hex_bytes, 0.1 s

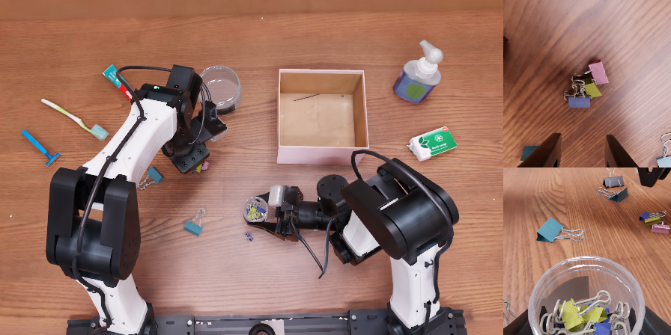R 5 878 210, -94 30 14, 15 1 99, 50. L -141 843 312, 1 100 -2, 65 -2 -76, 28. Camera 908, -1 94 33, 100 1 0

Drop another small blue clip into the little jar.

80080080080080080082C800800800800800800B3E
